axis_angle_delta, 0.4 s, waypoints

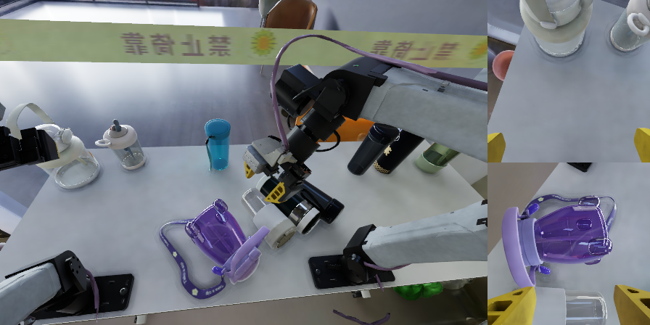R 128 -78 209, -25 60 -76, 85 51 12, 57. L 185 378 236, 46 17 -87, 35 -94 0, 93. Camera -95 -5 542, 64 -10 -76, -10 -99 5

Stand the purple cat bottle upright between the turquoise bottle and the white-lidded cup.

right position: -3.2 -2.1 0.6; rotation: -0.79 0.11 0.60 9.0; gripper: 5.6
left position: 0.0 0.0 0.0; rotation: 0.72 -0.65 0.24 0.6; gripper: 9.4
